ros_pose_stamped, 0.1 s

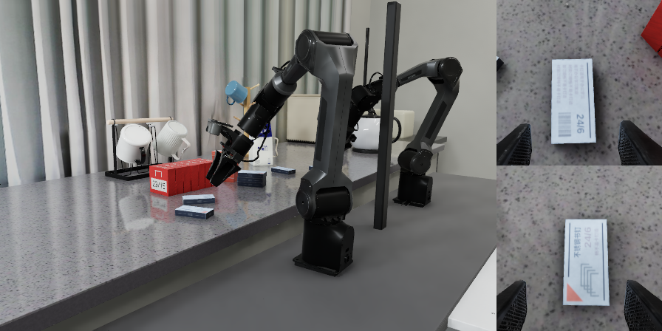R 255 -228 66, 58 -18 -79, -36 -93 -4, 59. L 307 272 61, 38 47 -80, 77 -64 -1, 59. Camera -344 999 261, 59 -79 -17, -80 -60 1
right_pose: {position: {x: 0.2555, y: -0.2277, z: 0.0663}, orientation: {x: 0.930, y: -0.179, z: 0.319, w: 0.038}}
right_gripper: {position: 0.0590}
left_pose: {position: {x: 0.3066, y: 0.2717, z: 0.0607}, orientation: {x: -0.859, y: -0.400, z: -0.287, w: 0.139}}
left_gripper: {position: 0.0594}

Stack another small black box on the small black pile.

right_pose: {position: {x: 0.2543, y: -0.2323, z: 0.0592}, orientation: {x: 0.932, y: -0.175, z: 0.311, w: 0.062}}
right_gripper: {position: 0.0597}
left_pose: {position: {x: 0.3067, y: 0.2717, z: 0.0608}, orientation: {x: -0.859, y: -0.400, z: -0.287, w: 0.139}}
left_gripper: {position: 0.0597}
